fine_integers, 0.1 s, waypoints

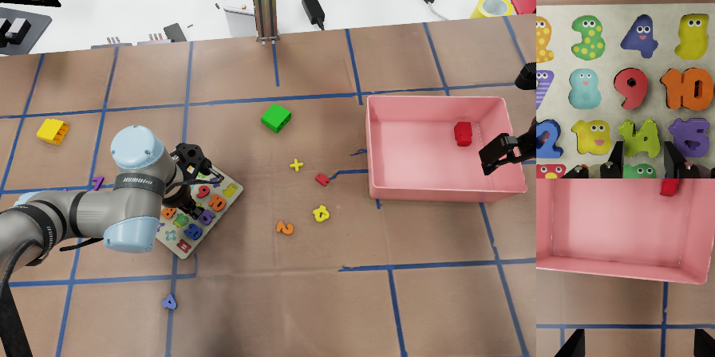R 427 -410 251, 0 0 -100, 0 -100 0, 87. L 467 210 21, 0 -1 -100, -63 -78 1, 37. Camera 186 -21 808, 41 4 -91, -4 -100 -6
42658,-41031,25128,31400,14,-57,8746,46705,20998,2115,29523,-10494,31,3674

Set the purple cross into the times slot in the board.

42683,-41016,25118,31440,47,-26,8758,46849,21990,4046,29626,-10477,46,3726
